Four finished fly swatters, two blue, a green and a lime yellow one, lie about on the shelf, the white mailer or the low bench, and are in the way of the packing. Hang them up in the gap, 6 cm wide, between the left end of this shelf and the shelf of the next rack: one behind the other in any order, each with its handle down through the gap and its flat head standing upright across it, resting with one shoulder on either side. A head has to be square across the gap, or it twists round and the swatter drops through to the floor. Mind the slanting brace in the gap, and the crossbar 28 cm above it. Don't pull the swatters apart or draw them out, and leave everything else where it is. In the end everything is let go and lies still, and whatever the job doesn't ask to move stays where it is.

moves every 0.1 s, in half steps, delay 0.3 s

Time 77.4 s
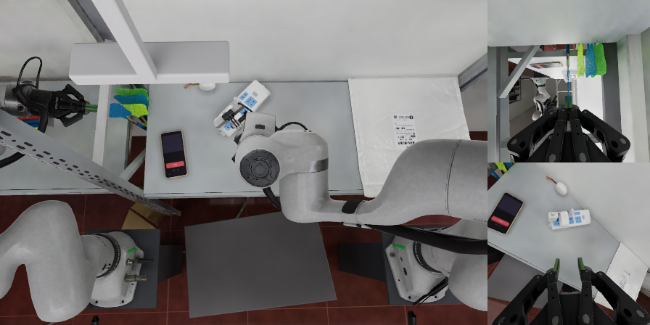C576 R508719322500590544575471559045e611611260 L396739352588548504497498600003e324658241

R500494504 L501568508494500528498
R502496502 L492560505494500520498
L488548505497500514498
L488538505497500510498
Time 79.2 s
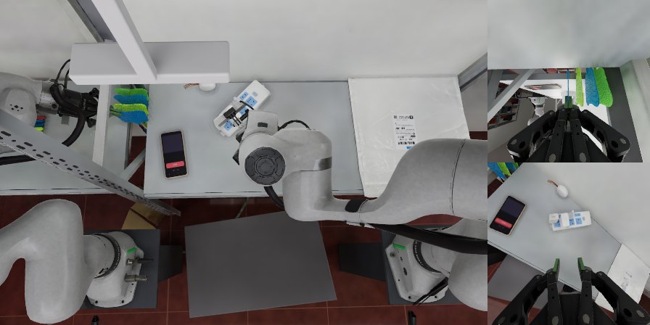C576 R508718323498590544576473560045e612611259 L400753354578562502498500600003e327651253

L492506505
L492506505
L492506505
L492506505
L492506505
L494506504
L496506502
L496504500
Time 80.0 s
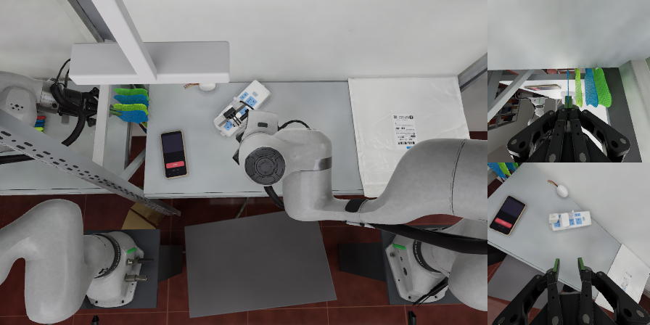C576 R508718323498590544576473560045e612611259 L400754355578563502498500600003e327651254

hold
hold
hold
hold
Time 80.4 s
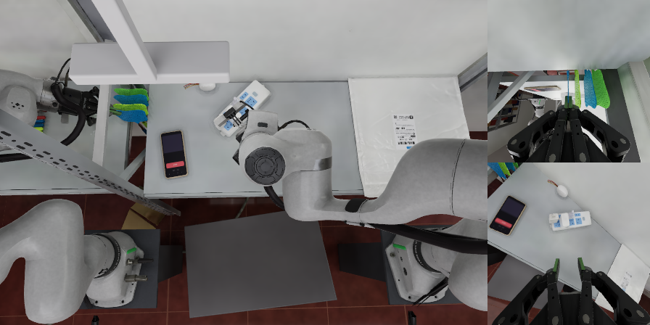C576 R508718323498590544576473560045e612611259 L400754355577564501499500600003e328651254

hold
hold
L500500498500500500514
L500500498500500500508
L500500498500500500506
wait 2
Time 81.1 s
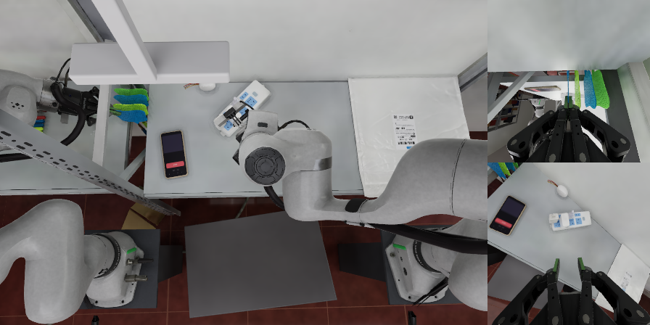C576 R508718323498590544576473560045e612611259 L399754355577564501499500600014e328650254

hold
hold
hold
hold
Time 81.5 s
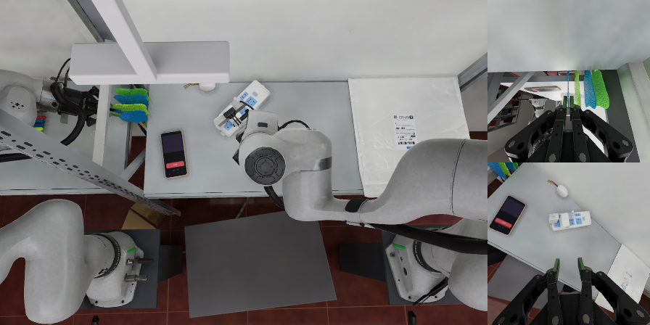C576 R508718323498590544576473560045e612611259 L399754355577564501498500600010e328650254

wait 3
L500498498
L498498498
L490490499
L480482498
L464468497
L450454496
L437438487
L430428478
L424420468
L421416460
